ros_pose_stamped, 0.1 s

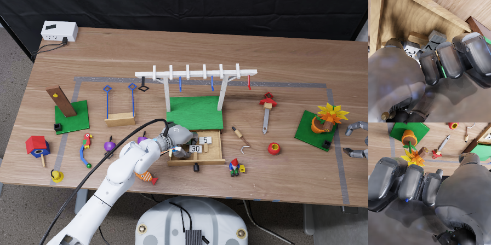R 399 -424 280, 12 51 -85, -95 30 5, 43, tips -49 -140 237, -46 -190 237, -20 -146 137, 1 -146 132, 19 -154 122. L 456 23 17, -8 -25 -96, 96 -27 -1, 26, tips -33 153 232, -34 189 234, -8 146 136, 12 148 131, 31 153 121. Camera 26 25 1133, 43 2 -90, 5 -100 0
right_pose: {position: {x: 0.3985, y: -0.4237, z: 0.2800}, orientation: {x: -0.564, y: 0.779, z: 0.180, w: 0.207}}
right_gripper: {position: 0.0426}
right_thumb: {thumb_x: -0.0492, thumb_y: -0.1395, thumb_z: 0.2368}
right_index: {index_x: -0.0460, index_y: -0.1895, index_z: 0.2366}
right_middle: {middle_x: -0.0203, middle_y: -0.1457, middle_z: 0.1371}
right_ring: {ring_x: 0.0006, ring_y: -0.1462, ring_z: 0.1316}
right_little: {little_x: 0.0195, little_y: -0.1537, little_z: 0.1220}
left_pose: {position: {x: 0.4564, y: 0.0233, z: 0.0172}, orientation: {x: 0.788, y: 0.601, z: -0.108, w: 0.077}}
left_gripper: {position: 0.0255}
left_thumb: {thumb_x: -0.0332, thumb_y: 0.1525, thumb_z: 0.2315}
left_index: {index_x: -0.0340, index_y: 0.1890, index_z: 0.2337}
left_middle: {middle_x: -0.0078, middle_y: 0.1461, middle_z: 0.1361}
left_ring: {ring_x: 0.0124, ring_y: 0.1478, ring_z: 0.1305}
left_little: {little_x: 0.0310, little_y: 0.1535, little_z: 0.1207}

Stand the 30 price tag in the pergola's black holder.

right_pose: {position: {x: 0.3984, y: -0.4238, z: 0.2798}, orientation: {x: -0.565, y: 0.778, z: 0.180, w: 0.207}}
right_gripper: {position: 0.0441}
right_thumb: {thumb_x: -0.0492, thumb_y: -0.1397, thumb_z: 0.2368}
right_index: {index_x: -0.0459, index_y: -0.1892, index_z: 0.2366}
left_pose: {position: {x: 0.4556, y: 0.0243, z: 0.0152}, orientation: {x: 0.788, y: 0.601, z: -0.110, w: 0.074}}
left_gripper: {position: 0.0000}
left_middle: {middle_x: -0.0079, middle_y: 0.1462, middle_z: 0.1361}
left_ring: {ring_x: 0.0125, ring_y: 0.1478, ring_z: 0.1306}
